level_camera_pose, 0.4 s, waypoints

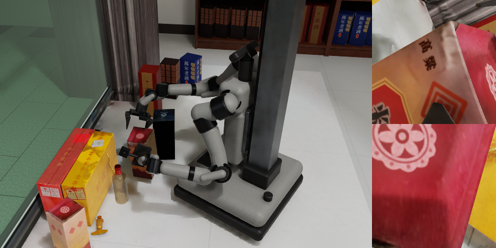R -253 1074 1526, -28 88 -38, -92 -36 -16, 90. L -237 1106 1406, -36 19 91, 40 -86 33, 0. Base. Camera 1379, 0 56 83, 100 0 0
R437769631472588462408464484090 L441776602464519591540414533000 B500500500

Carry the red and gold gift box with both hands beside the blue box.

R453764639465588469407465505090 L450773609485519597546414524000
